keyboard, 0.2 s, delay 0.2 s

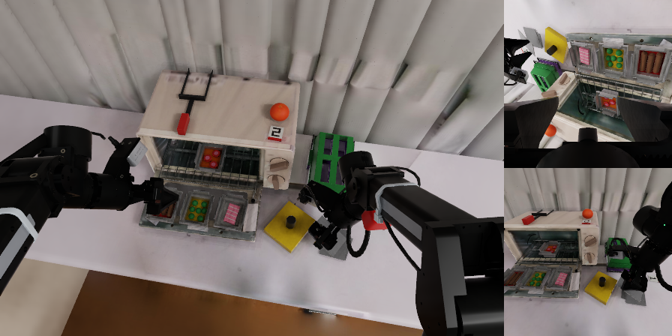R 164 726 293, -25 96 7, -67 -12 -74, 59. L -176 565 293, 55 76 33, -83 47 31, 74. Camera 793, 0 84 53, 100 0 0

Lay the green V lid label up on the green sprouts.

R> a4 r6 w1 e3 j3 x6 L> d16 s2 k2 e1 l4
